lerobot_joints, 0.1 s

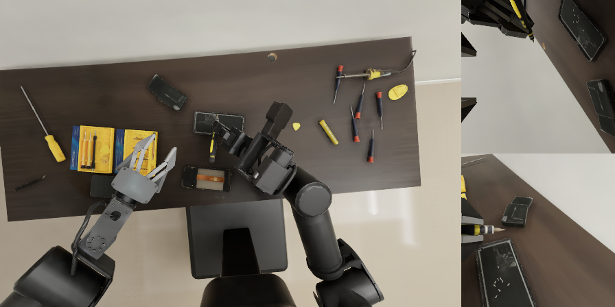R joints 12 -1 17 -121 -88 37 -56, 360 25 132, 51 52 -69, -35 -60 -72, 12. L joints 47 64 2 -148 -157 -12 -12, 320 150 238, 78 -55 -30, 62 73 29, 44. Camera 297 4 714, -1 -1 -100, -9 -100 1
{"right_j1.pos": 12.3, "right_j2.pos": -1.2, "right_j3.pos": 17.2, "right_j4.pos": -121.0, "right_j5.pos": -88.1, "right_j6.pos": 36.5, "right_j7.pos": -56.4, "right_grip.pos": 12, "left_j1.pos": 47.0, "left_j2.pos": 63.5, "left_j3.pos": 2.2, "left_j4.pos": -147.9, "left_j5.pos": -157.2, "left_j6.pos": -12.2, "left_j7.pos": -11.8, "left_grip.pos": 42}

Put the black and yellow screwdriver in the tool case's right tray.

{"right_j1.pos": 11.1, "right_j2.pos": 0.2, "right_j3.pos": 22.4, "right_j4.pos": -120.4, "right_j5.pos": -90.5, "right_j6.pos": 21.5, "right_j7.pos": -60.2, "right_grip.pos": 0, "left_j1.pos": 40.8, "left_j2.pos": 63.1, "left_j3.pos": -7.0, "left_j4.pos": -147.3, "left_j5.pos": -159.9, "left_j6.pos": -13.4, "left_j7.pos": -14.3, "left_grip.pos": 41}
